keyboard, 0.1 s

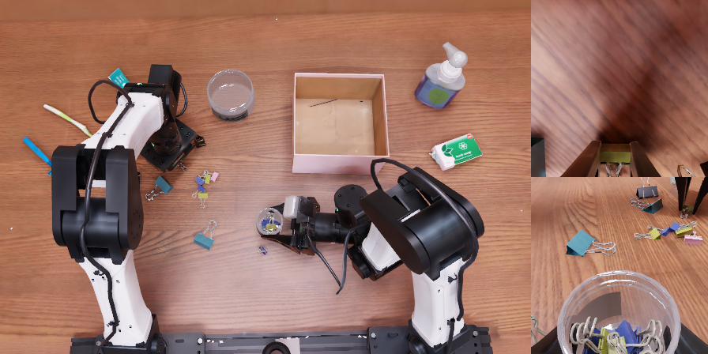R 5 878 210, -94 30 14, 15 1 99, 50. L -196 894 351, 0 100 -4, 61 3 80, 18. Camera 908, -1 94 33, 100 1 0

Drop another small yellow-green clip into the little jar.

R> x5 L> d2 r8 s3 x6
